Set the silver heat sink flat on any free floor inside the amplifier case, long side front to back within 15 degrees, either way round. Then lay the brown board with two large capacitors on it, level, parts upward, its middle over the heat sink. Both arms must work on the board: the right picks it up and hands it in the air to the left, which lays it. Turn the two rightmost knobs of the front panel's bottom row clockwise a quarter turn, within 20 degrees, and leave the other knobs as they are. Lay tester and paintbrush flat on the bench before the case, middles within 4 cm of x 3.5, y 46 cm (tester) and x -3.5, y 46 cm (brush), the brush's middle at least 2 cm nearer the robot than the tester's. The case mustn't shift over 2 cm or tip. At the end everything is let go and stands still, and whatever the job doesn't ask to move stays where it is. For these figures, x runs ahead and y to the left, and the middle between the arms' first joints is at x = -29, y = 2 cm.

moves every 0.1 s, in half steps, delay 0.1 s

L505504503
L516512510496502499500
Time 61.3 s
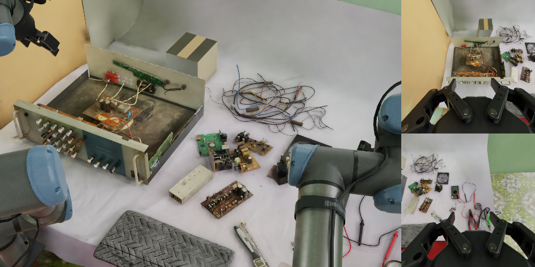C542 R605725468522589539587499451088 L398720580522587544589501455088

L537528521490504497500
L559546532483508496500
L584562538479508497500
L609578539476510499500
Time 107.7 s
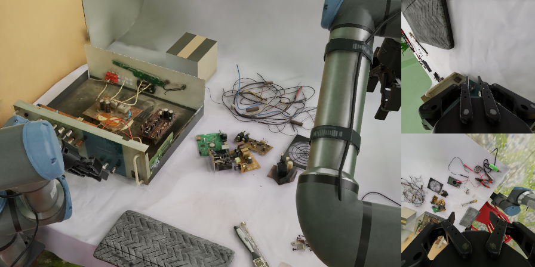C542 R595697491482598499503500400087 L432811548568572510430561538025

L504502497483500468500
L502500500480500462500
L502498500480498460500
L500496502480498460500
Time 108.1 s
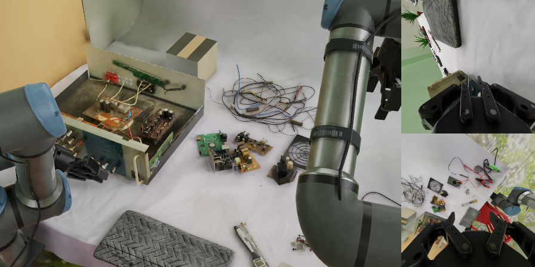C542 R595697491482598499503500400087 L433812548582557504444577530025

L502496500480498460500
L500498500488500475500
L500500500495500491500
hold
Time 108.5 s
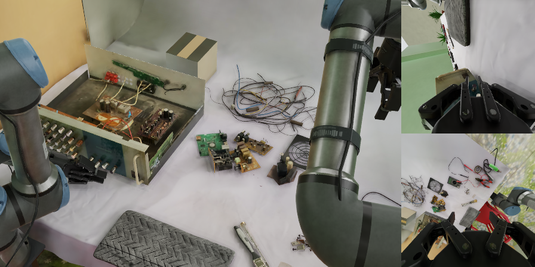C542 R595697491482598499503500400087 L433811548592540499461590521025

hold
hold
hold
L505502507
L517504522502494500500
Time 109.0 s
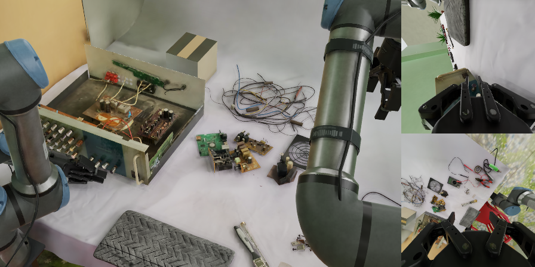C542 R595697491482598499503500400087 L433811548592540499461590521025

L531504534504490497500
L531502530504490497500
L518500514
L505500503
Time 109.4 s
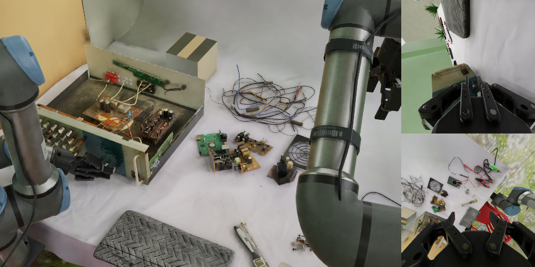C542 R595697491482598499503500400087 L437812553592539504460589521025

hold
hold
hold
L500500500500500500475
L500500500500500500475
